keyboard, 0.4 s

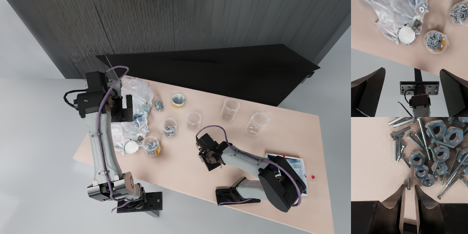R 159 938 282, -10 98 20, 88 -1 47, 14. L -240 628 384, -1 88 48, 100 0 3, 87. Camera 954, -2 85 53, 100 2 0

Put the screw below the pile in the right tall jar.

R> s1 x3
